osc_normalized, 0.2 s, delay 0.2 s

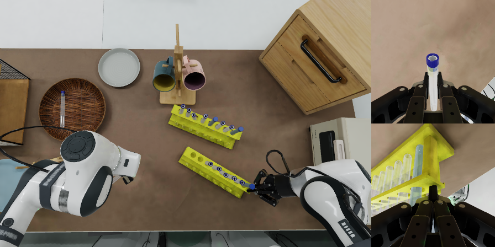R 342 -223 104, -22 62 -75, -95 -33 1, 0. L 427 228 128, -18 -5 -98, -83 -53 18, 15. Camera 464 36 897, 16 -3 -99, -1 -100 2

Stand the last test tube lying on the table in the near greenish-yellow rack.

[0.000, 0.000, 0.000, 0.000, 0.000, 0.000, 1.00, 0.026, -0.152, 0.069, -0.126, -0.029, -0.060, 1.00]
